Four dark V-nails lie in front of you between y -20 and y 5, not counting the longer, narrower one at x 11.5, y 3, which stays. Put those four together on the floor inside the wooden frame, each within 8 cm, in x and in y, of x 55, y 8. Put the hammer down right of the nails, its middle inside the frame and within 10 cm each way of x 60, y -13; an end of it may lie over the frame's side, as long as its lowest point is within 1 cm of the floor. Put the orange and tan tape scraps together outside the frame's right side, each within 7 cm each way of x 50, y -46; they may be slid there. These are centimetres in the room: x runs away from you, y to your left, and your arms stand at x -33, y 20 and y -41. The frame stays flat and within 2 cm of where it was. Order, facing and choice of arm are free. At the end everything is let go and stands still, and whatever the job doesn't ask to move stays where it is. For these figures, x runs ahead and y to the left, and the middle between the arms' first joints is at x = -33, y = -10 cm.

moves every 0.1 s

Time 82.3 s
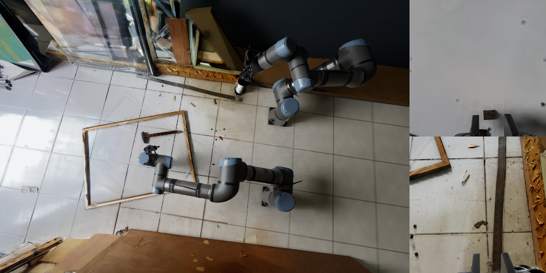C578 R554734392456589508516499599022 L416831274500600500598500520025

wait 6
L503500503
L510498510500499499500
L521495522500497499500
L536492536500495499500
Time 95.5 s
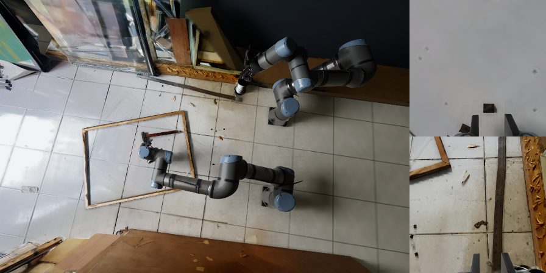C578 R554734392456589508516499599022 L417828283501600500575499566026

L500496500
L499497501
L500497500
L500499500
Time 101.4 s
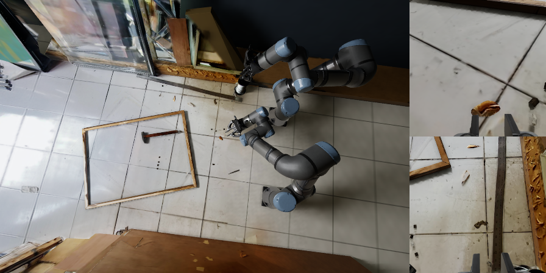C578 R554734392456589508516499599022 L542821325435569470458500591026

L478547487500503500500
L484535489
L491522493
L495513495
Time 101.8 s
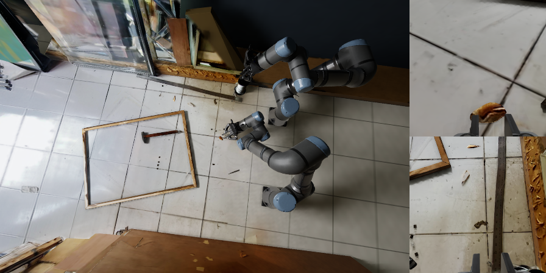C578 R554734392456589508516499599022 L537832322434569472460499592026

L498508497
L499505498
L499504499
L500503499
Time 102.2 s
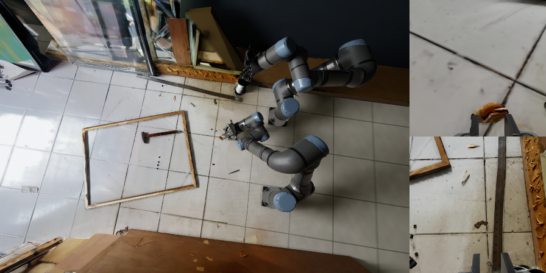C578 R554734392456589508516499599022 L537833322434569472460499592026

hold
hold
hold
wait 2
L500500500500500500493
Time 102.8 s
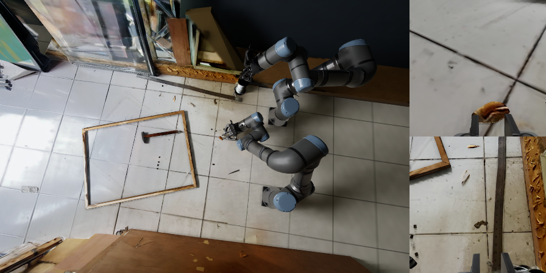C578 R554734392456589508516499599022 L537833321434569472460500592026

L500501500500500500493
L500502500500500500493
L500502500
L500503500
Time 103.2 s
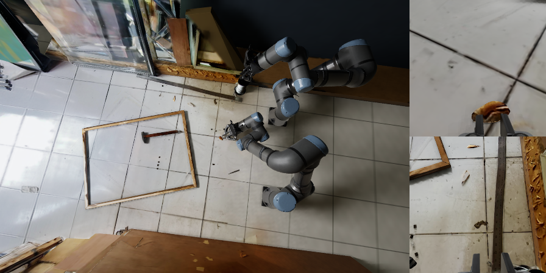C578 R554734392456589508516499599022 L537834321434569472460500592019

L500504500
L500503500
L500503500
L500503500
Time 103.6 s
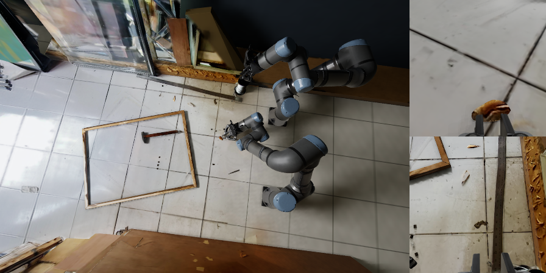C578 R554734392456589508516499599022 L537834321434569472460500592019

L500503501
L500503501
hold
hold
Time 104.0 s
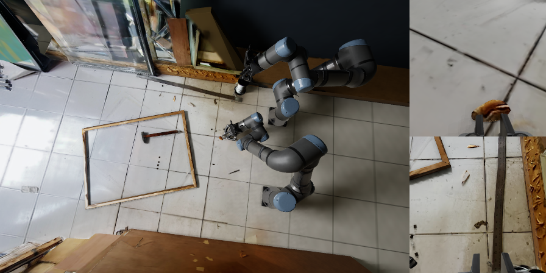C578 R554734392456589508516499599022 L537835321434569472460500592019

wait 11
L501500500
L501498500
L500498500
L499498500
L497498499
L496498499
L494498498
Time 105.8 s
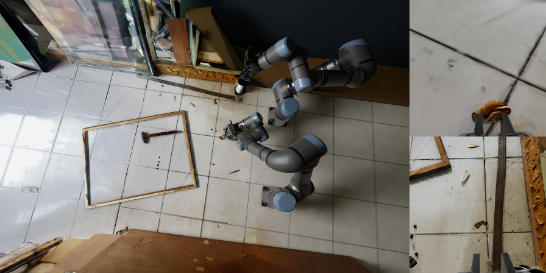C578 R554734392456589508516499599022 L536835321434569471460500592019

L493498498
L491498497
L490498496
L488499496500502500500
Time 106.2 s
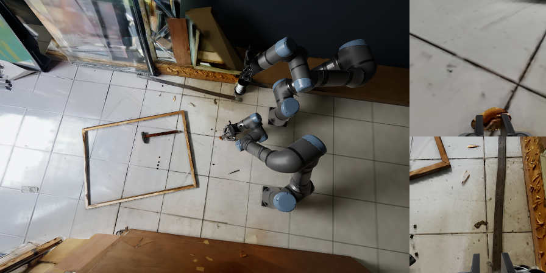C578 R554734392456589508516499599022 L535834321434569471460500592019

L487499495500503500500
L486499495500506500500
L485500494500508500500
L483500494500512500500
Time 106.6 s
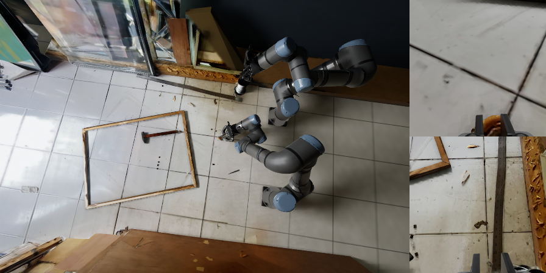C578 R554734392456589508516499599022 L532834319433569474463500593019

L482500494500514500500
L482501494500517500500
L482501495500519500500
L482501496500521500500
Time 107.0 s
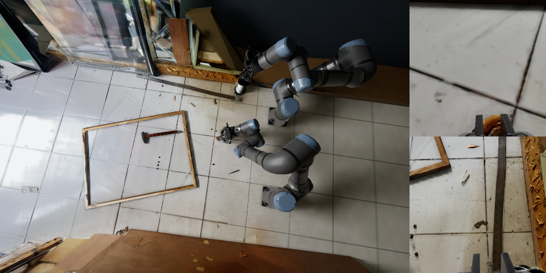C578 R554734392456589508516499599022 L527834318430570484477500597019

L482501497499522500500
L481501498499523500500
L481501498499524500500
L480501499500525500500
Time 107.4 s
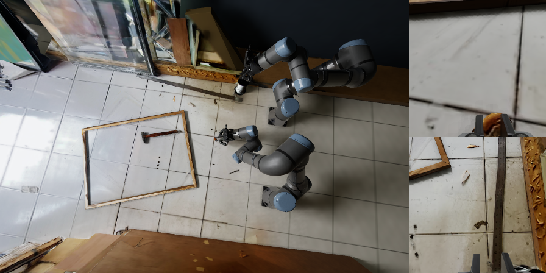C578 R554734392456589508516499599022 L523834318428570495493500600019

L480501500500526500500
L480501501500526500500
L480501502500526500500
L481501504500526501500
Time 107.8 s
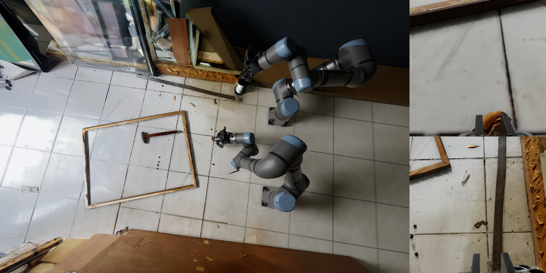C578 R554734392456589508516499599022 L517834318430570512517500599019

L481501505500526501500
L481501506500527501500
L481501507499527500500
L482501508499527500500
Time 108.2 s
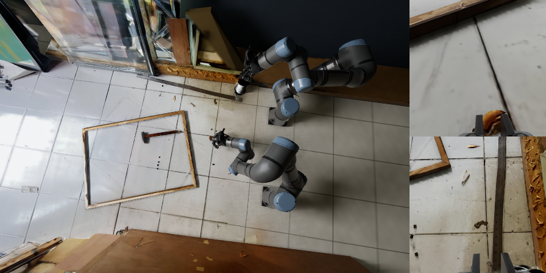C578 R554734392456589508516499599022 L513834319434569528538500592019

L482501509499526500500
L483501510500526500500
L483501511500526500500
L484501512500526500500
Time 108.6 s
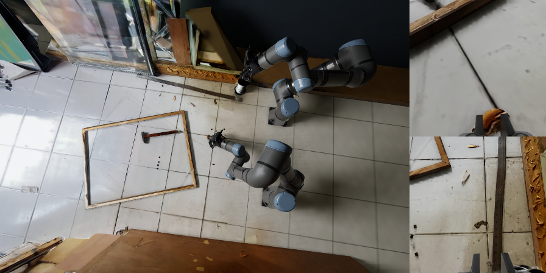C578 R554734392456589508516499599022 L509834322441570541557500582019

L484501513500526500500
L485501513500526500500
L486501514500526500500
L487501514500523500500
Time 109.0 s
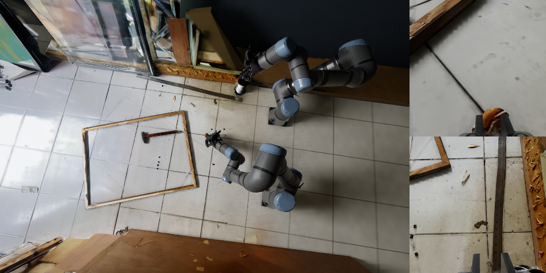C578 R554734392456589508516499599022 L506834325450570552572500569019

L488501514500521500500
L489501514500518500500
L490501514500516500500
L491501514500512500500
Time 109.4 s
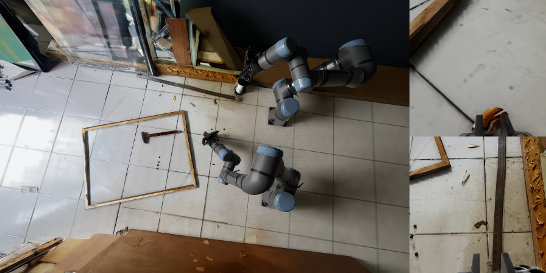C578 R554734392456589508516499599022 L503834328460570560584500555019

L491501514500508500500
L491501515500504500500
L490501516
L490501517
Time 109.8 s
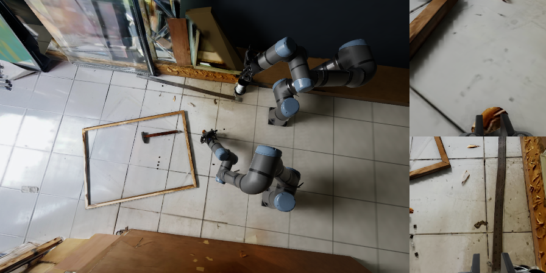C578 R554734392456589508516499599022 L501834331463569562586500551019

L490501518
L489501520
L488501521
L488501521
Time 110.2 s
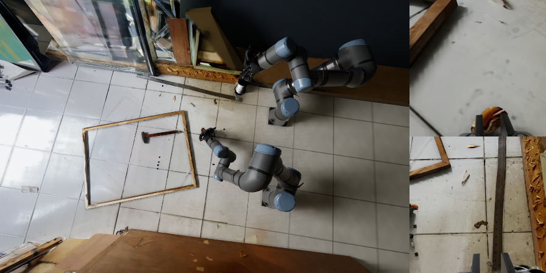C578 R554734392456589508516499599022 L498834336463569562586500551019

L488501522
L488501522
L487501522
L487501522
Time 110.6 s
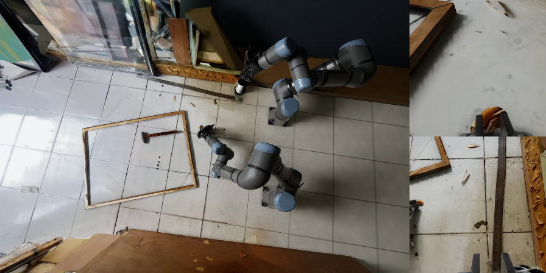C578 R554734392456589508516499599022 L495834341463569562586500551019

L487501522
L490501517
L490501517
L490501518
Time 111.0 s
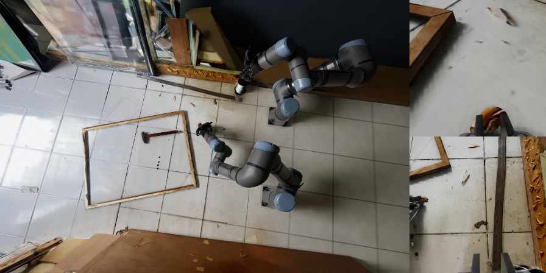C578 R554734392456589508516499599022 L492834345463569562586500551019

L490501519
L489501521
L488501521
L488501522
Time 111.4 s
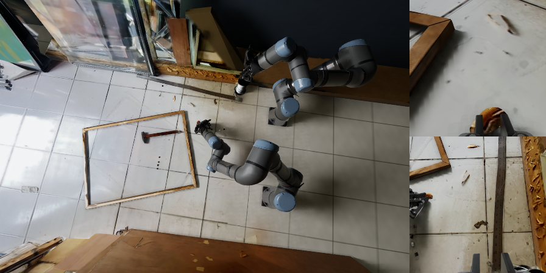C578 R554734392456589508516499599022 L489834351463569562586500551019

L488501522
L488501522
L491501517
L490501517
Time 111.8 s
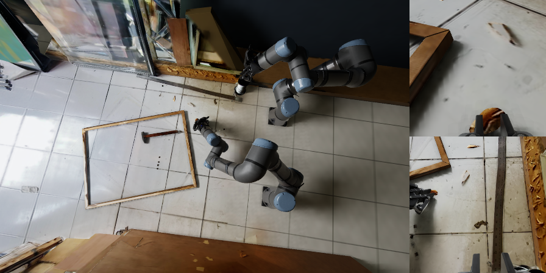C578 R554734392456589508516499599022 L487834355463569562586500551019

L490501518
L489501519
L488501521
L488501522
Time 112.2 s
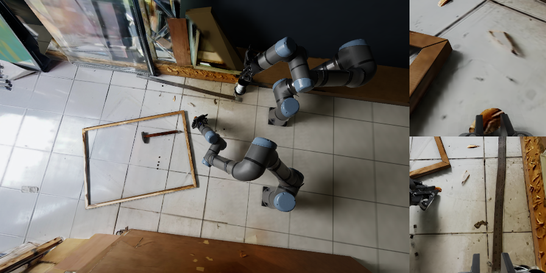C578 R554734392456589508516499599022 L484834360463569562586500551019

L488501522
L488501522
L488501522
L491501517
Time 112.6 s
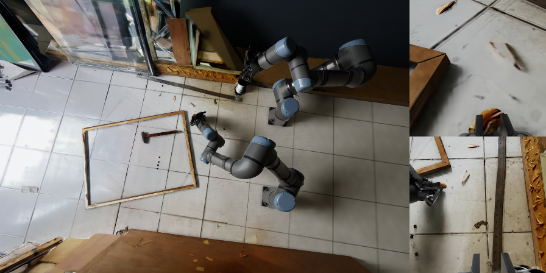C578 R554734392456589508516499599022 L481834365463569562586500551019

L491502517
L490502518
L492501514
L492501516
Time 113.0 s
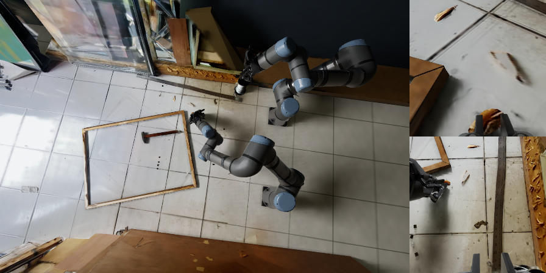C578 R554734392456589508516499599022 L479834368463569562586500551019

L491502517
L491501518
L490501518
L490501518500499500500
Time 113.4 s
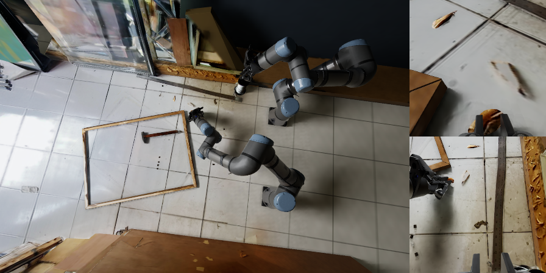C578 R554734392456589508516499599022 L476834373463569562586500551019

L490501518500497500500
L490501518500493500500
L489501517500489500500
L489501517500485499500
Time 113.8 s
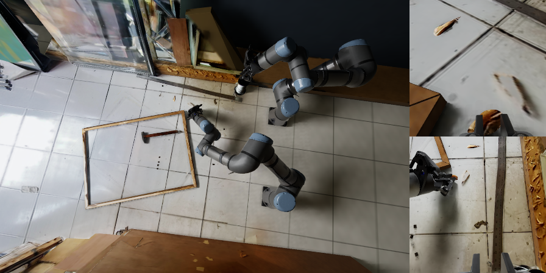C578 R554734392456589508516499599022 L474834377460569560584500555019

L489501516500482499500
L489501515500480500500
L488501514500478500500
L488502514500479500500
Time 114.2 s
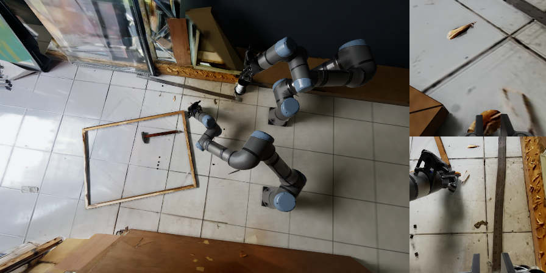C578 R554734392456589508516499599022 L471834380453569554575500566019

L487502514500481500500
L485502514500486500500
L484502514500489500500
L483502514500493500500
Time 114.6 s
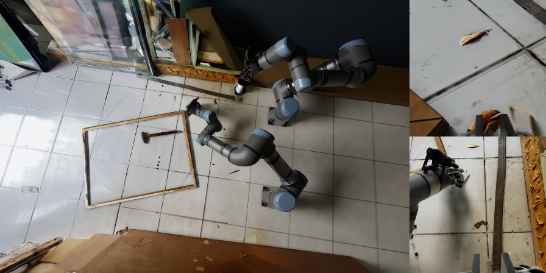C578 R554734392456589508516499599022 L468834383445569547565500576019

L482502514500495500500
L482502515500497500500
L481502515
L481502515499498499500
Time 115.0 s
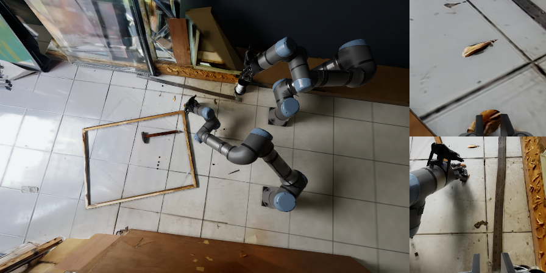C578 R554734392456589508516499599022 L463834387443569545562500579019

L481502515
L481502515
L481502515500498500500
L485502512
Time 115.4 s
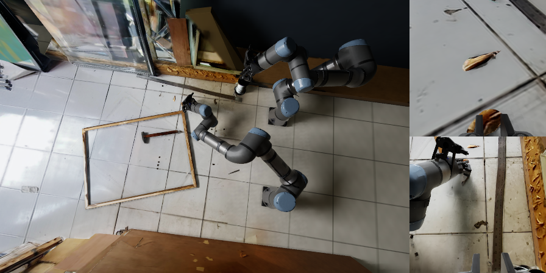C578 R554734392456589508516499599022 L459834390443570544561500579019

L485502512
L485502512
L483502513
L482502514
